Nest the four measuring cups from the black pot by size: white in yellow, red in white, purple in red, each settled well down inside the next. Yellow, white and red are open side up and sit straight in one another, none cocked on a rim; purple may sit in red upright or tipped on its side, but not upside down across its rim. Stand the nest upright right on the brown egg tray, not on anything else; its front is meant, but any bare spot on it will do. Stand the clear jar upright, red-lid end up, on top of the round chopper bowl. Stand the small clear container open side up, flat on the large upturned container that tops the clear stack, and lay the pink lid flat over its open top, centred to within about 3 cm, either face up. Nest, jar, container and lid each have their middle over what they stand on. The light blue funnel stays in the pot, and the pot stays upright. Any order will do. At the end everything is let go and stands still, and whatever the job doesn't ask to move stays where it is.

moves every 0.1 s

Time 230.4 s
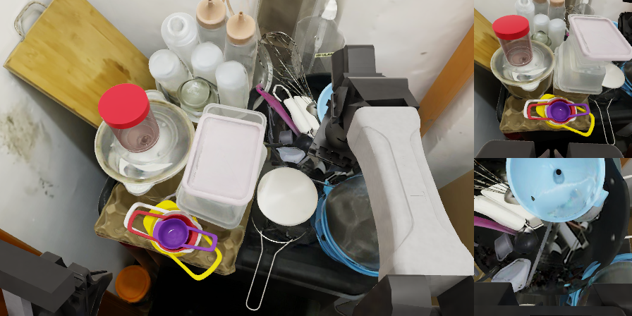C559 R538646334509593535588508453024 L454621278530550582594500466005

R495508489488533520500
R492508489488533520500
R491507489488533520500
R490506491489533521500
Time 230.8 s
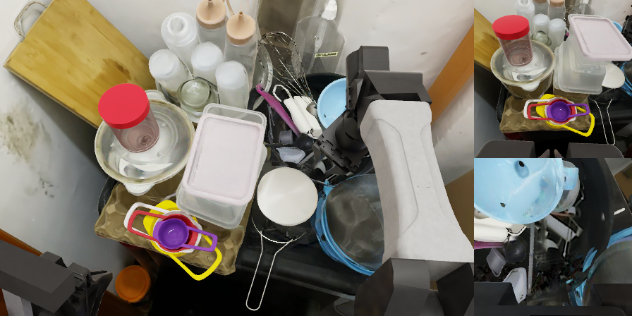C559 R537649334503597526567517428024 L454621278530550582594500466005

R490505492489533520500
R491505493490533520500
R492506495491527516500
R492507495493521513500
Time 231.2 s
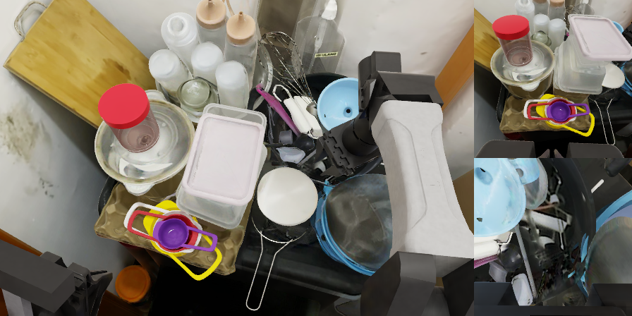C559 R536649334495598521542521412024 L454621278530550582594500466005

R493508493493513510500
R494511492494508507500
R496511493495505505500
R497512493496504504500
